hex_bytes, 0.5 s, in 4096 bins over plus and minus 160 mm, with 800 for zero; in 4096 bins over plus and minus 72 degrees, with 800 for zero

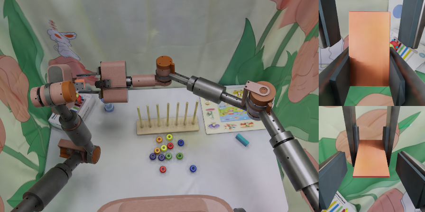R -290 818 526, -100 0 -4, -3 -63 77, 51. L -320 817 523, -3 78 63, 3 63 -78, 28. Camera 1171, -2 88 47, 100 2 0

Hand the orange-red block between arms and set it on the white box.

8D08403D28008008005776938B99B673B77E849FFF
